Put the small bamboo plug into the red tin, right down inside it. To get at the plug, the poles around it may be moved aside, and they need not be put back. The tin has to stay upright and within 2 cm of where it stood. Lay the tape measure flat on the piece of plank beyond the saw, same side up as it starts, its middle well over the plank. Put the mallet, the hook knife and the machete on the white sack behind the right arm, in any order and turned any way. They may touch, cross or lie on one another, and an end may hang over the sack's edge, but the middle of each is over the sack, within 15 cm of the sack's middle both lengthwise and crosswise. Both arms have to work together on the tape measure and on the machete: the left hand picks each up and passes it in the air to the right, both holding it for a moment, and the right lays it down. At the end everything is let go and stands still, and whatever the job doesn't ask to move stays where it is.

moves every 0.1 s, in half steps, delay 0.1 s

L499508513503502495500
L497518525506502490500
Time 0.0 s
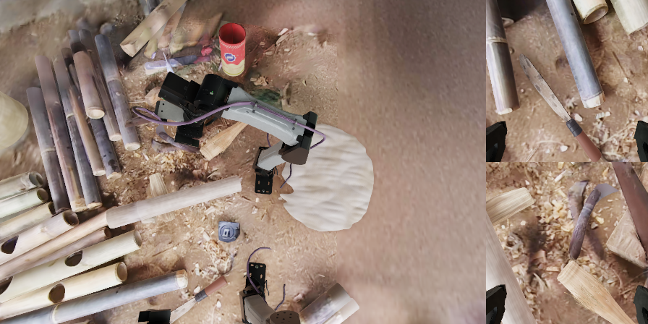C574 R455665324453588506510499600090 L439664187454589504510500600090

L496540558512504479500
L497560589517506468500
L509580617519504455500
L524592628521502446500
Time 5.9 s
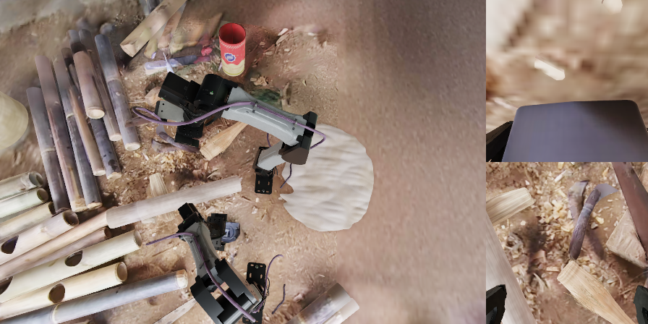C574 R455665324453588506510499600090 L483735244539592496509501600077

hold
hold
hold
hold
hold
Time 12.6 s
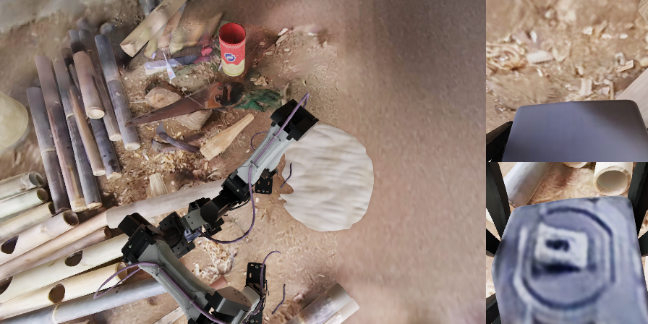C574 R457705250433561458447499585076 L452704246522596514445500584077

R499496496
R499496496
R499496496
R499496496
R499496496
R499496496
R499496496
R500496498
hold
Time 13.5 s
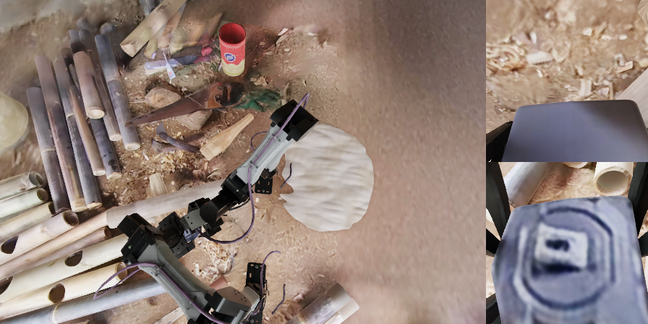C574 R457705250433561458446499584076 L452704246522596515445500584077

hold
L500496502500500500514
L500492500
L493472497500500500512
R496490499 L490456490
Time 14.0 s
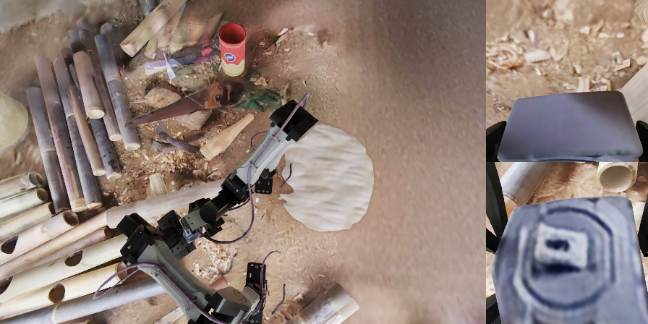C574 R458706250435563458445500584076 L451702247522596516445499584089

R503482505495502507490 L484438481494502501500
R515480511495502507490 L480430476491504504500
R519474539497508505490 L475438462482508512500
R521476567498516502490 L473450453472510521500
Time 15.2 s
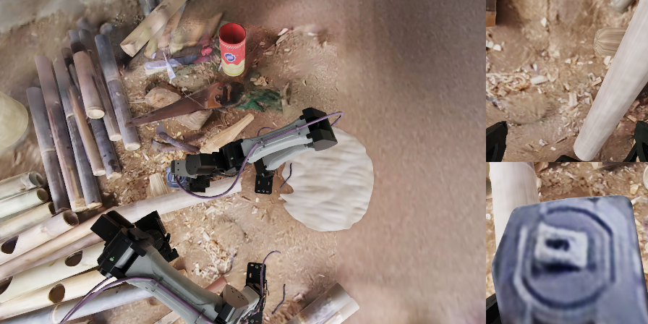C574 R448698291426567493492501600075 L440682243499600507451493587089

R441496644502544498490 L511506477485504497500
R440506646502542502490 L512506479485504497500
R436510647503540505490 L514514497484506501500
R430506648505538511490 L515524513482510504500
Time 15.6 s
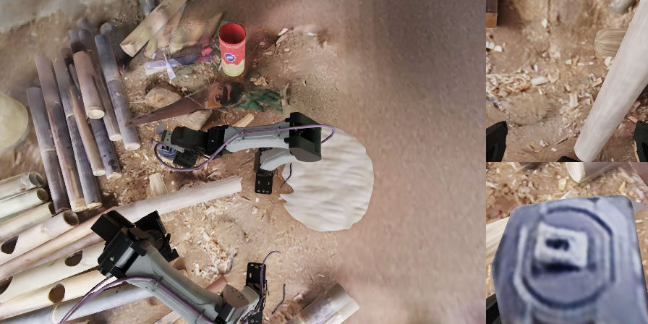C574 R439701320434573517525500597075 L440682243499600506451494587089

R423500652505538515490 L517540541480512511500
R419496655506540517490 L513556561481512514500
R420496657508540517490 L503568579480512521500
R423498660508544517490 L493572590483510526500
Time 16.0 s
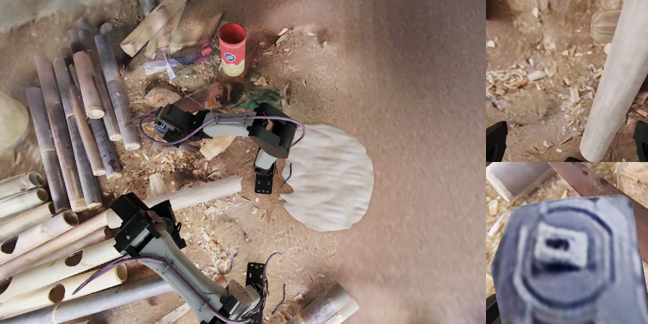C574 R431707342440575529543500590075 L445684250497600503459497591089

R428500665509546514490 L488572593484510530500
R432504668509550512490 L485570591485508532500
R441504660509550512490 L484564585486508532500
R447504651508548510490 L482556584489508533500
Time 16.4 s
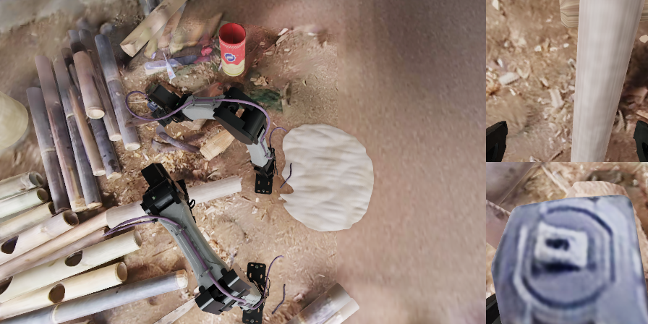C574 R418712370447573543563499578075 L450696268489599496470500595089

R464500616508540508490 L475538565492504530500
R478498585508532507490 L473524547496502528500
R496496546505522503490 L472512522496498521500
R503496524502514502490 L473508506496496517500
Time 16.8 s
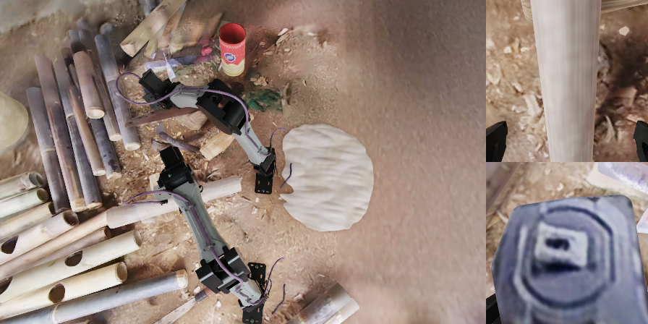C574 R411714387452570553574500567075 L451702278481598495474500597089

R507496515502510502490 L476506501495498513500
R507496513502510502490 L480508500494498511500
R507494513504510501490 L482508500494498511500
R505494511504508501490 L481510498494498511500
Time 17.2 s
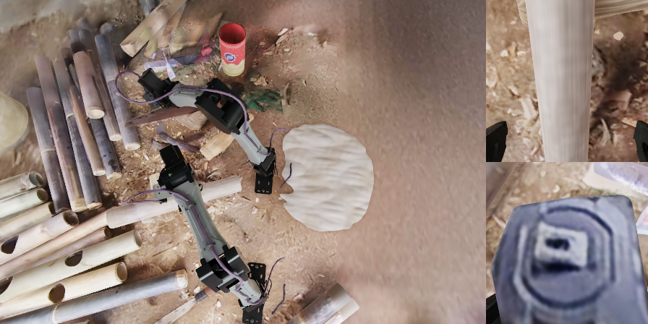C574 R411714388454570554576500565075 L449702279479598495474499597089

R505494511504508501490 L483510498494498511500
R505494511504508501490 L483510498494498511500
R505494511504508501490 L483510498494498511500
R505494511504508501490 L483510498494498510500
R505494511504508501490 L483510498494498510500
R505494511504508501490 L487510497494500510500
R502494508502506502490 L487510499495500507500
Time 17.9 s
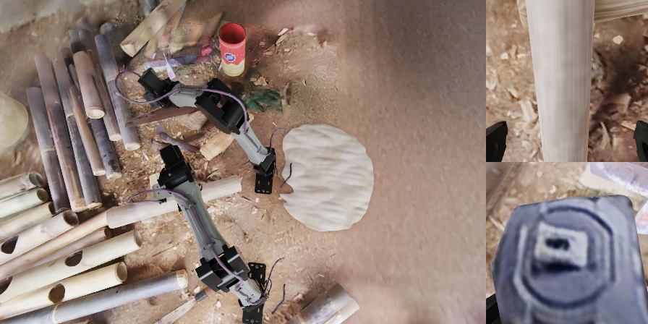C574 R411714389455570555577499564075 L449702279477597494473499596089

R499496506 L489508498495500507500
R499496504 L491508498495500507500
R498496502 L491508498495500507500
L491508498495500507500
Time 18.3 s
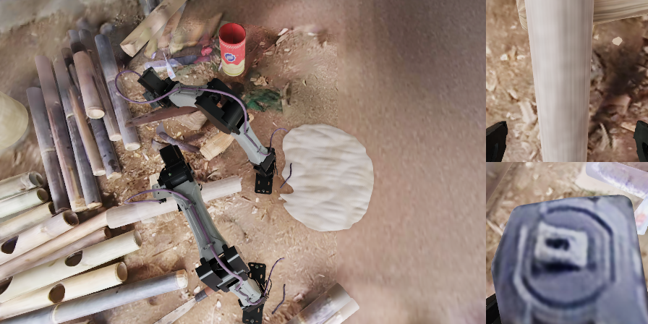C574 R412714389456570556578499562075 L448702279476597494473499596089

L491508498495500505500
L491508496495500505500
L493508497495500505500
L493508497
L493508497
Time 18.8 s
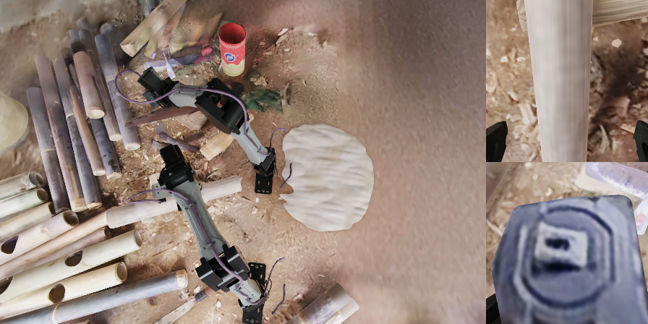C574 R412714389456570557578499562075 L448702279475597494473499596089

L493510497
L493510497
L495510497
L497508497
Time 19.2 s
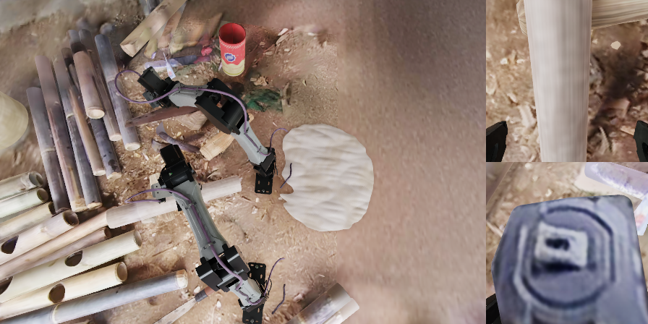C574 R412713389456570557578499562075 L447702279474596494473499596089

L499508496
L499508496
R497508503 L497520495
R495516505 L494532491
R490538512 L486558485
R485554518 L479576480498498500500
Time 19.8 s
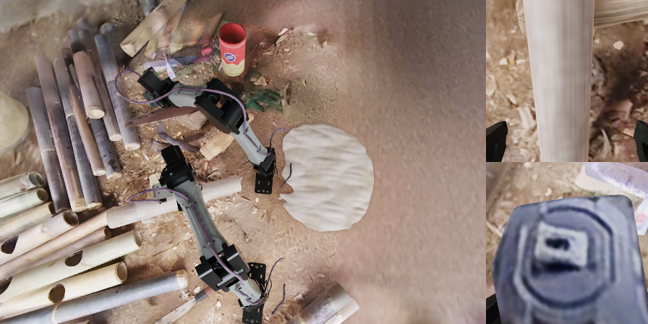C574 R411714390456570557578499562075 L447703279474596493473500596089

R486560519 L471580482
R486558519 L464574487505498505500
R489540515 L462560496508500507500
R490526510503498505490 L467552501508500507500
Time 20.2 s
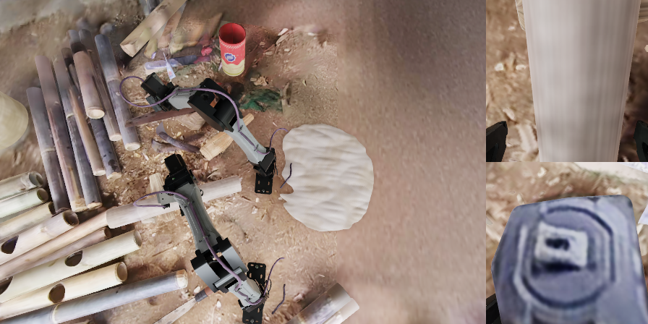C574 R410726392458571556579498561075 L446718275476597489472503596089

R493512506503498505490 L472540504505502505500
R495508503503498505490 L478536501
R498508500 L483528498500502502468
R502512498 L488520492498502500468
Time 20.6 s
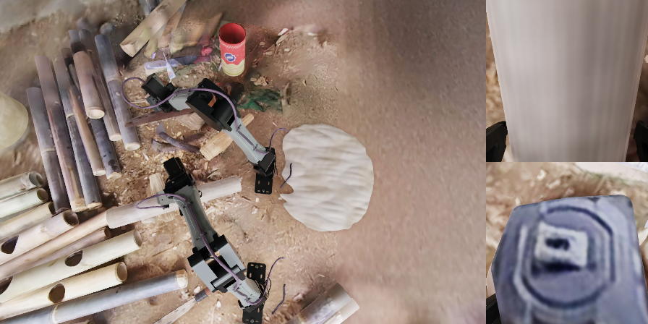C574 R409727393456569557579499561075 L443723276474596493472500596082

R505516497500498498514 L490514492498502500460
R507516496498498498512 L490512492498502500460
R510506492497498497514 L490512492498502500460
R519500484497498495500 L492512492498502500460
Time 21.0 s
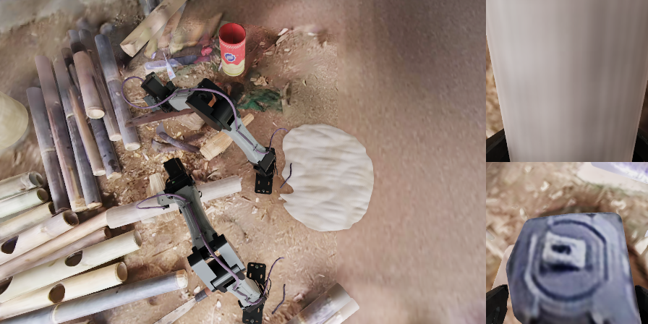C574 R407726394454566559579501561087 L443724276474596493472500596068

R529476471494498491500 L496498491
R537448463494498491500 L501482487
R549412444494498493500 L517452482
R560396428494496493500 L532420477
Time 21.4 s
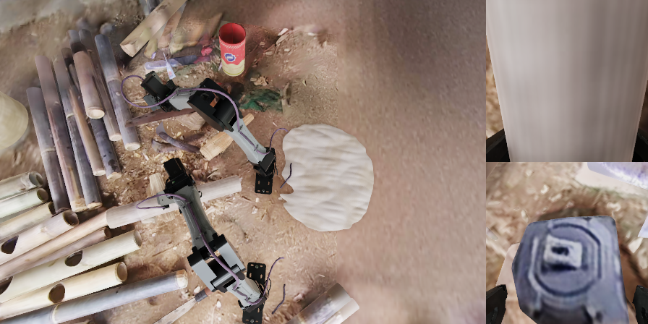C574 R409721393454566559579501561089 L443724276474596493472500596068

R578420397491490488500 L560408454500506498490
R584452369487482480500 L582398443503510497490
R590506339481468471488 L608418425507514496490
R589540325478458466488 L622450412507516492490
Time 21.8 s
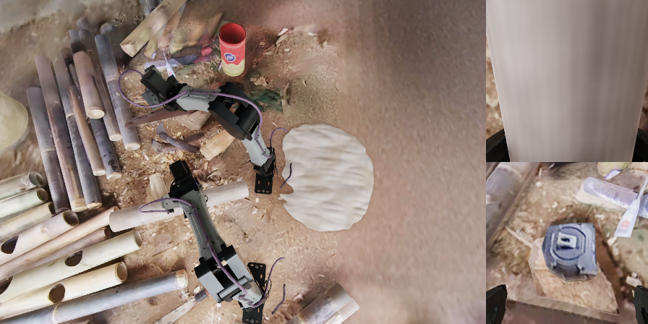C574 R417702381450564558577501564087 L452716269476597491476503597068

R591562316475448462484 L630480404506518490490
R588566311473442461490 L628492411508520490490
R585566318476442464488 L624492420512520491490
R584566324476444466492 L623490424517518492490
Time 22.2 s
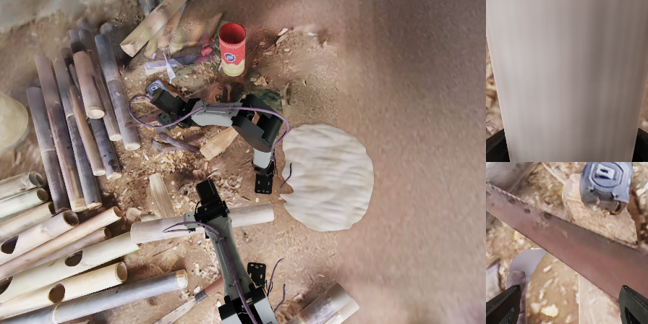C574 R427705359448573545564498577069 L472715254481598490485507599068

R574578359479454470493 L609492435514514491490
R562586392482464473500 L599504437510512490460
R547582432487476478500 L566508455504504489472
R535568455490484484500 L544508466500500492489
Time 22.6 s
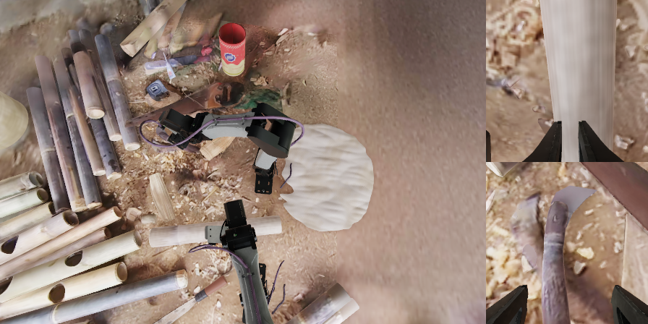C574 R436713338449582527545499589059 L491714242483599500499500600005

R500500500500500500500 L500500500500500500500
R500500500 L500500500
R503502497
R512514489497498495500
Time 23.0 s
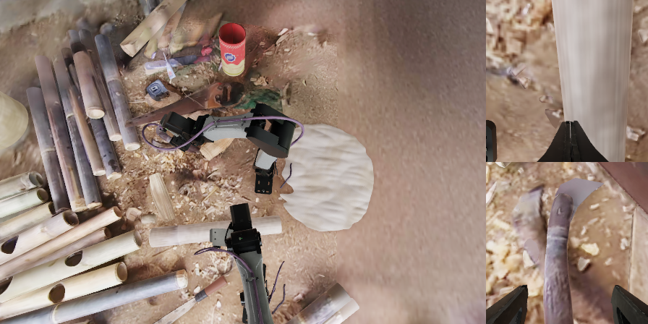C574 R436714338447581527544499590059 L494715240484599500499500600000

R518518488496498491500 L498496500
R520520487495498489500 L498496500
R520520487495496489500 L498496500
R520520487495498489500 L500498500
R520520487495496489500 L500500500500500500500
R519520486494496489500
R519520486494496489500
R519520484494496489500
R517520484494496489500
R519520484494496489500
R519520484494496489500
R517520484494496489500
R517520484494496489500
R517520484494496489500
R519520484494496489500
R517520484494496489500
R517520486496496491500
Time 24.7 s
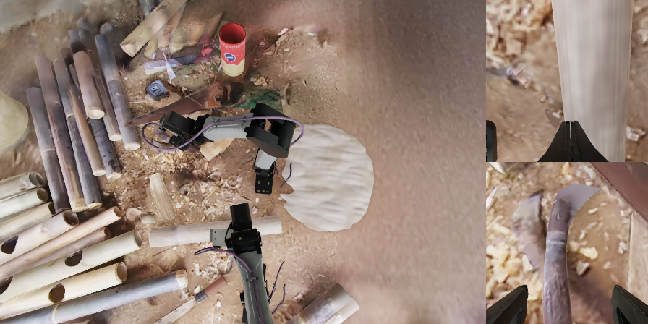C574 R435714338446580528544499590059 L494714240484599500499500600000

R517518486496496491500
R517518486496496491500
R518518488494498491500
R518518488494498491500
R518518488496498491500
R517518486496496491500
R518518488496496491500
R518518488496498491500
R518518488494498491500
R518518488494498491500
R518518488496498491500
R517518486496496491500
R518518488496496491500
R518518488496498491500
R518518488494498491500
R512514491496498493500
R505506497500500498500
R500500500
hold
R503502497
R505508495
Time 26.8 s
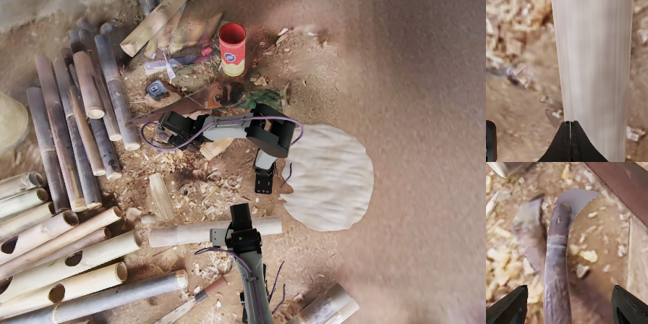C574 R434713338445579528544499590059 L494714240484599500499500600000

R509512494
R509510494
R509510494
R509510494
R509510494
R509510494
R509510494
R509510496
R509510496
R507510496
R507508496
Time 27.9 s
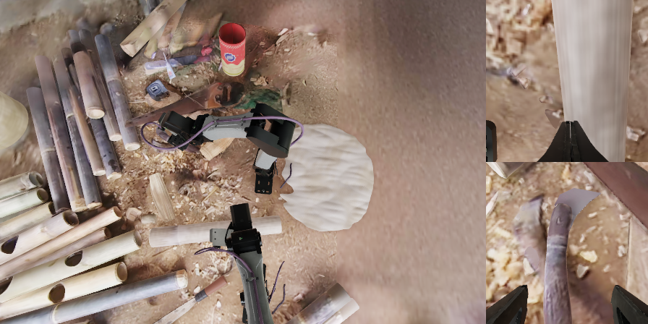C574 R434713338446579528544499590059 L494714240484599500499500600000

R507508496
R507508496
R507508496
R507508496
R507508496
R505508497
R506506499
R504506499
R504504499
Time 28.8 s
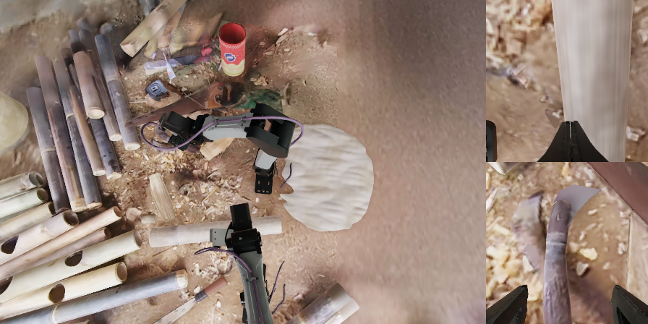C574 R435713338447580528544498590059 L494714240484599500499500600000

R502504498
R502504498
R502504500
R505510495 L498500500500500500517
R510516490497496497500 L494500501500500500517
R520532477494494493500 L485500505500500500540
R531548463491490488500 L475500509500500500540
R530554459491488488500 L464500514500498500540
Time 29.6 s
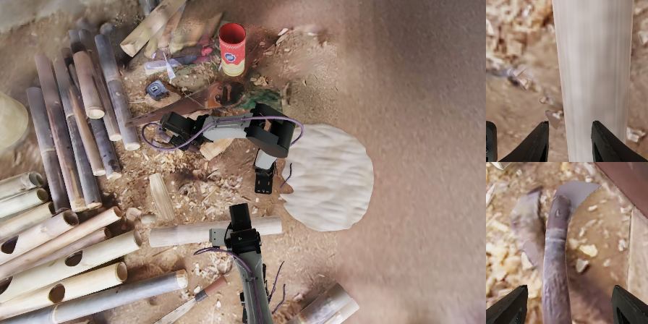C574 R436715338448581527544498590059 L493715240484599499498501600039

R524550458492488490500 L461500519502500500538
R507550474492490493500 L457500520502498500528
R493552485493492497500 L457500520502498498512
R478556495496494499500 L455500520502498498500
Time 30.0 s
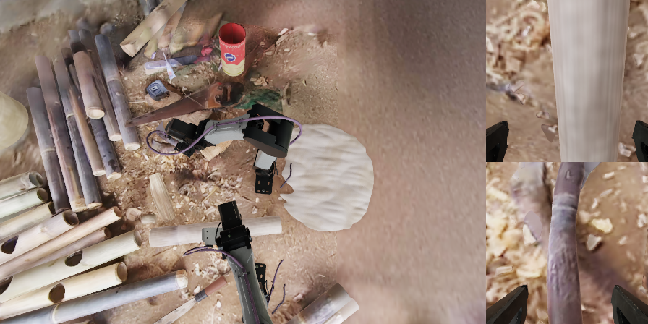C574 R440723333453585523541499591059 L487715242485599498495501600088

R473556500498494502500 L458500522503498497500
R470548503499496504500 L463504518
R470540504499496506500 L469508517504500499500
R474530504499496506500 L478524513
